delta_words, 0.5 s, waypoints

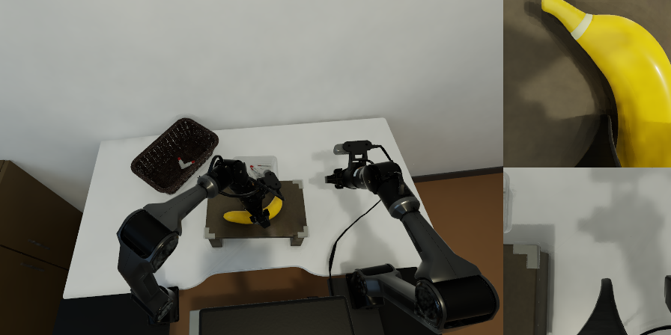R 257 723 404, -4 88 47, 100 0 8, 43. L 18 797 316, 37 90 -23, 31 -36 -88, 58. Camera 924, -1 85 52, 100 2 0

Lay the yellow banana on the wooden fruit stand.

R right 0 tipaway 0 open 1 L left 12 up 30 away 10 tipaway 1 open 4
